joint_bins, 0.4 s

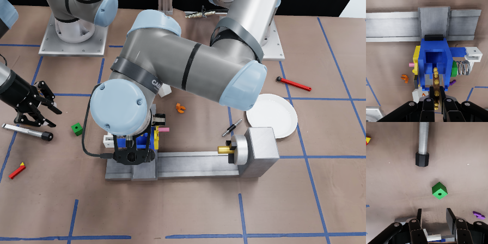R joints 65 -87 124 -120 -64 73, 478 -319 114, 9 44 -89, -98 18 0, 43. L joints -113 -132 -49 -112 80 -22, 542 -55 207, -42 -1 -91, 2 -100 0, 10. Camera 869 17 792, -49 6 -87, 2 100 5

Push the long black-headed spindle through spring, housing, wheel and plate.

124 133 129 119 121 131 126 128 128 128 128 128 128 0
